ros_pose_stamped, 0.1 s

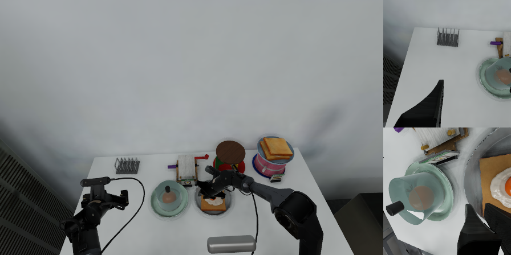R 335 9 82, 14 47 -87, -25 -84 -49, 21. L 265 352 262, 70 4 -71, 5 -100 -1, 96. Camera -101 59 959, 70 -2 -71, -5 -100 -2
right_pose: {position: {x: 0.3350, y: 0.0095, z: 0.0817}, orientation: {x: -0.958, y: 0.137, z: -0.036, w: 0.248}}
right_gripper: {position: 0.0206}
left_pose: {position: {x: 0.2652, y: 0.3519, z: 0.2623}, orientation: {x: -0.924, y: -0.022, z: -0.381, w: 0.013}}
left_gripper: {position: 0.0962}

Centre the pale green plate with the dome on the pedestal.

right_pose: {position: {x: 0.3358, y: 0.0326, z: 0.0747}, orientation: {x: -0.959, y: 0.119, z: -0.035, w: 0.256}}
right_gripper: {position: 0.0218}
left_pose: {position: {x: 0.2653, y: 0.3518, z: 0.2624}, orientation: {x: -0.924, y: -0.021, z: -0.381, w: 0.013}}
left_gripper: {position: 0.0959}
